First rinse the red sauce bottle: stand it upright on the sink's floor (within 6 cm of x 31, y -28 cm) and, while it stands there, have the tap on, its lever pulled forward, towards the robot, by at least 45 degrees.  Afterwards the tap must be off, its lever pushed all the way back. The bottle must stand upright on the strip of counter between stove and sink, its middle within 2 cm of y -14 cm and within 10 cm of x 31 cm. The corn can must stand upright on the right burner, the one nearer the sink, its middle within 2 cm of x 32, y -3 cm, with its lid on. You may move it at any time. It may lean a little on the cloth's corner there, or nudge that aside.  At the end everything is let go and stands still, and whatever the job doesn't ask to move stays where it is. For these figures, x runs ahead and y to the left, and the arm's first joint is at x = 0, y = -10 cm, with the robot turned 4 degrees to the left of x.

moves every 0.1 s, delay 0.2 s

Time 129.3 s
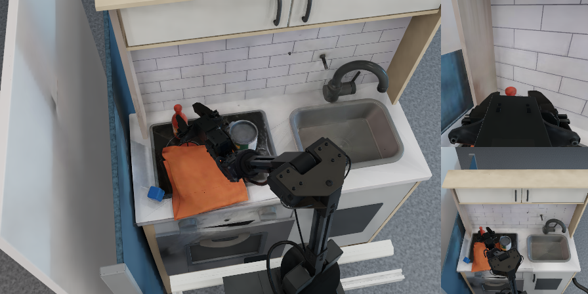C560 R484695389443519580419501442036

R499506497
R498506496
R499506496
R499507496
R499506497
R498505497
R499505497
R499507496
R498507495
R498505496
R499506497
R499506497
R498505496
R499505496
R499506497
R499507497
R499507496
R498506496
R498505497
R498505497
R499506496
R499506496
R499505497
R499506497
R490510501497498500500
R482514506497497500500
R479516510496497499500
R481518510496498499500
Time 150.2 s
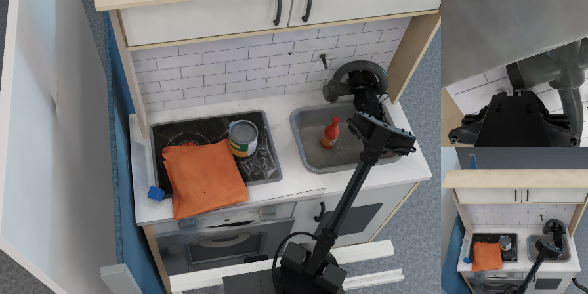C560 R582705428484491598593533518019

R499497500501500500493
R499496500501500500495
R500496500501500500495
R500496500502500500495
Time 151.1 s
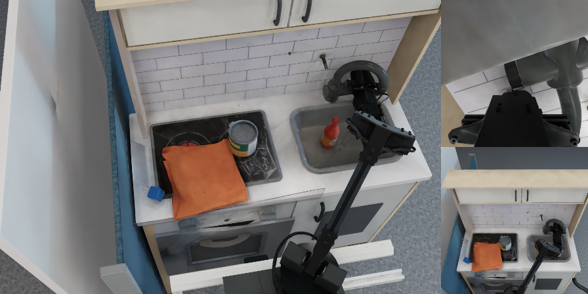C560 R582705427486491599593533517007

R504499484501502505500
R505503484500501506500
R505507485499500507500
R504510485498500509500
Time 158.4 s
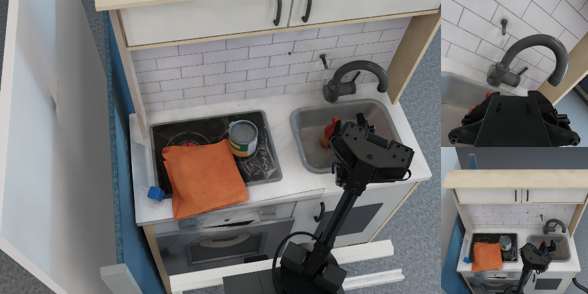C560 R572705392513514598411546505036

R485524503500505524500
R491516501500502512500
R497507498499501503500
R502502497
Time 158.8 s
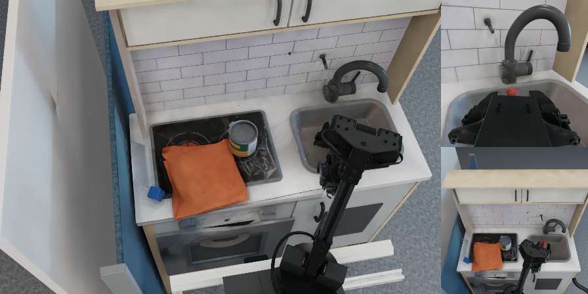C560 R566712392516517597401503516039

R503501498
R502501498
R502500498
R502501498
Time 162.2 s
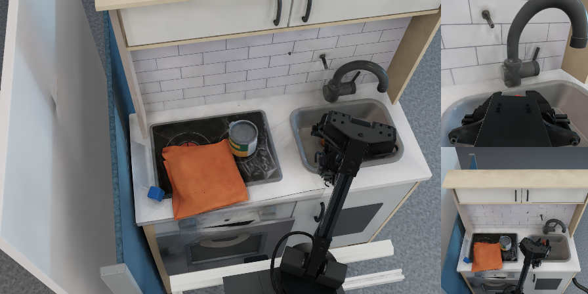C560 R566714400516519597401502515030

R503500498499501500488
R503501498499501500490
R504500498500501500491
R503501498500501500494
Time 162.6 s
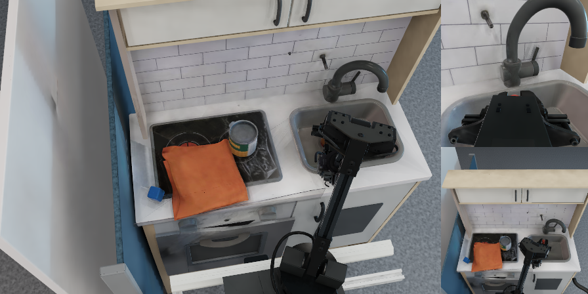C560 R567714400516519597401502516016

R503501498500501500494
R500489497499500500504
R498476498
R495461497500498500500
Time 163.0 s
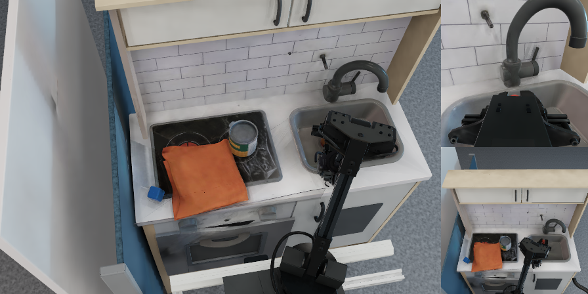C560 R567714400516519597401502516016

R493453496502497500500
R492456496503496499500
R490463497503496499500
R497481497
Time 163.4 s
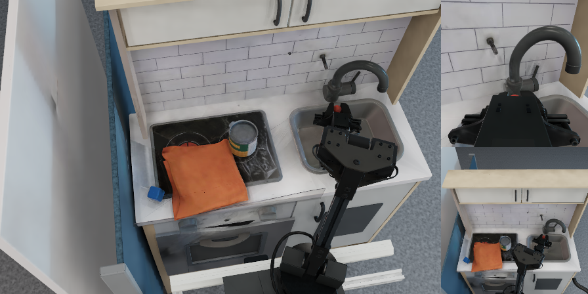C560 R565701400514520597401501514016

R503492498502501499500
R505500498
R504501498
R504501498
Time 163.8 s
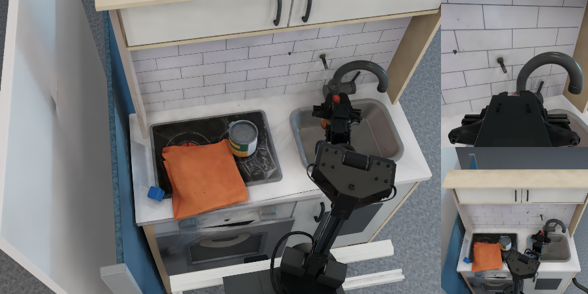C560 R563694400511518598401501511016

R504502497
R504501498
R503502498
R503501498
R504501498
R504501498
R504502497
R503502497
R503501498
R503501498
R504501498
R504501498
R503501497
R503501498
R504501498
R504501498
R503502498
R503502498
R503501498
R504501497
R504501498
R504501498
R490500494499498499500
R476499491499496499500
R459496487500493499500
R447494485501489499500
R450500487501489499500
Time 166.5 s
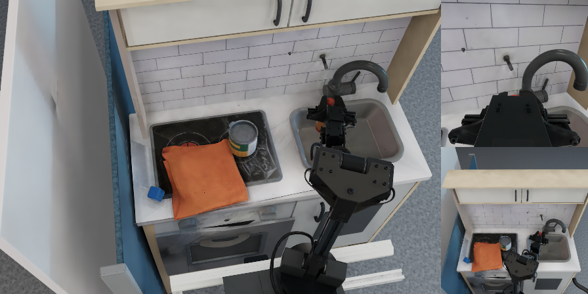C560 R558694398509519598400501509016

R459505489500491499500
R473511492499494500500
R483514495499496499500
R493517497
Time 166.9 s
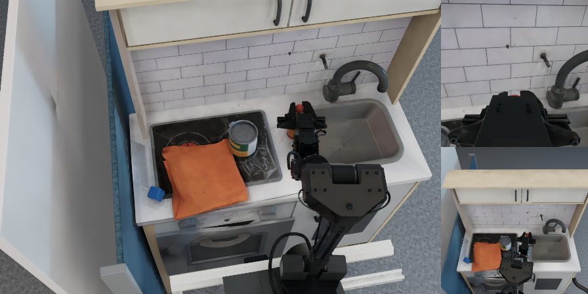C560 R541694394498518598400501498016

R497521497497499499500
R502514498497500499500
R505505499498502500500
R505502499499502500524
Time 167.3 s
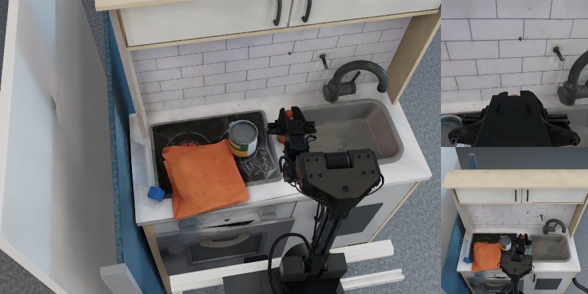C560 R538698393495517598400501495016

R505501499499501499524
R505502499499501499516
R504501499
R503502498
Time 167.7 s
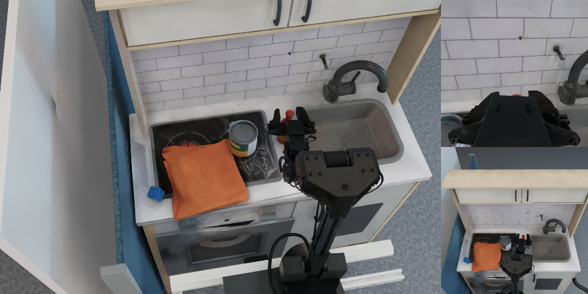C560 R538698393495517598400501495038

R503501499
R503502499
R504501499
R503502499
R503501499
R504502499
R503501499
R503501499
R503502499
R503502499
R504501499
R503501499
R504502499
R504502498
R503501499
R503502499
R503502499
R503501499
R503502498
R503501499
R503502499
R503501499
R504502499
R504501499
R504501499
R503502499
R503501499
R502497488
R502493477
R502487470
R502479470
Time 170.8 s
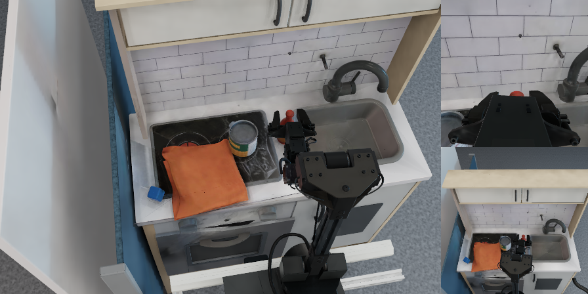C560 R538699391496519598400501496039

R502477473
R503477477
R503486488
R505492497
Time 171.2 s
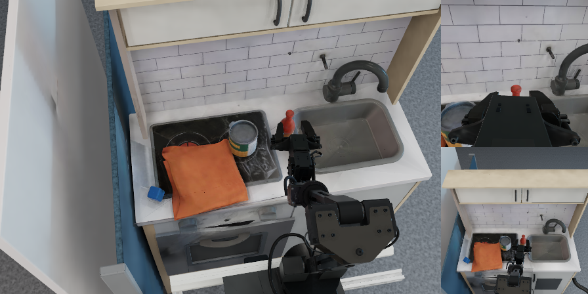C560 R538693380496520598400501496039

R505499499
R504501499
R503502499
R502501499
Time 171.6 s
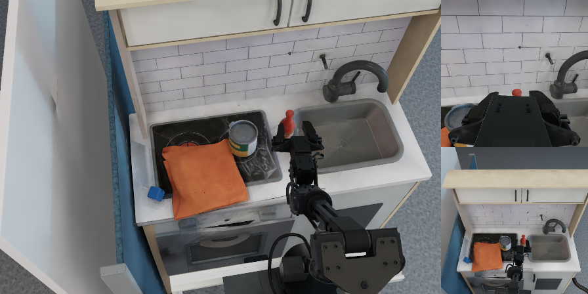C560 R538690378495518598400501495039

R502502499
R503502499
R503501499
R502502499
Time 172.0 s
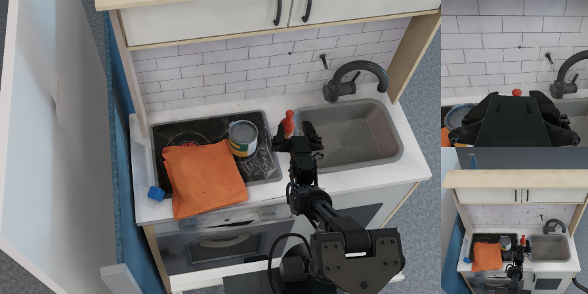C560 R538690378495518598400501495039

R502502499
R503502499
R503501499
R502501499
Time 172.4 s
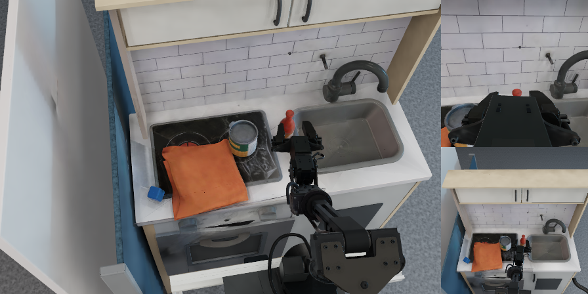C560 R538690378495518598400501495039

R502501499
R503502498
R503503498
R503502499
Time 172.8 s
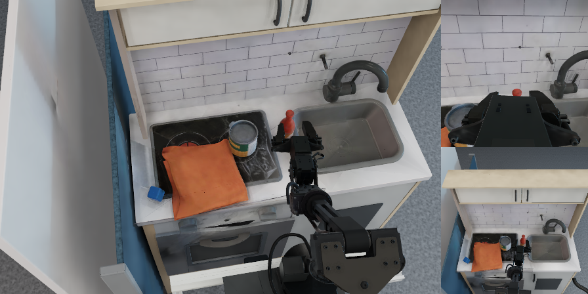C560 R538690378495518598400501495039

R503501499
R503501499
R503501499
R502502499
R502502499
R503502499
R503501499
R503501499
R503502498
R503503498
R503502499
R502501499
R503501499
R503502499
R503502499
R503501499
R503501499
R503501499
R503501499
done
